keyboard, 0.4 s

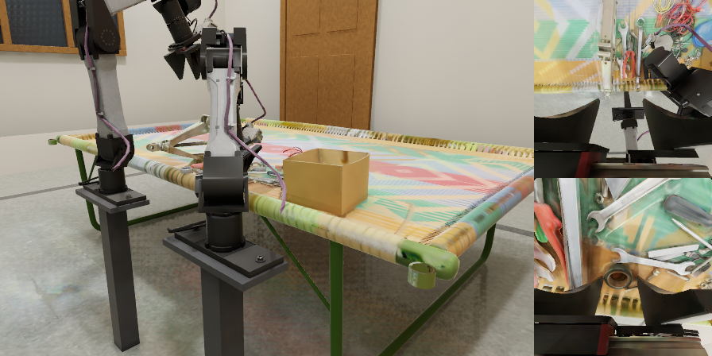R -100 268 1059, 13 97 21, 86 0 -51, 68. L -228 -17 1152, 34 89 31, 68 -1 -73, 87. Camera 283, 0 25 97, 100 0 0

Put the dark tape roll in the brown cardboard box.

R> x40
